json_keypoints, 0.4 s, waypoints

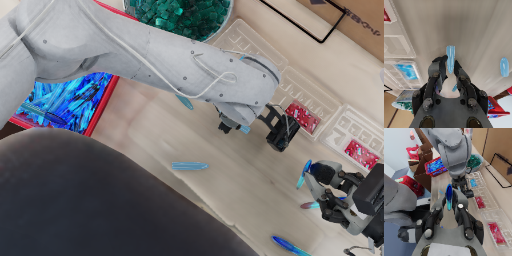R 352 -134 243, 8 96 -26, 96 -14 -23, 14. L 397 27 14, 0 0 -100, -100 -1 0, 13. Camera 193 -13 972, 14 10 -98, 60 -80 0
{"right": {"points": [343.4, -249.8, 274.3, 336.2, -132.0, 246.9, 368.6, -136.6, 239.2]}, "left": {"points": [397.6, 27.9, 133.9, 380.6, 27.2, 13.9, 414.0, 27.7, 13.9]}}

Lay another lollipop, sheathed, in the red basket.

{"right": {"points": [343.2, -244.4, 287.7, 342.4, -126.6, 262.9, 361.7, -129.1, 258.3]}, "left": {"points": [392.6, 42.2, 169.1, 381.8, 28.8, 49.9, 401.8, 28.9, 49.8]}}
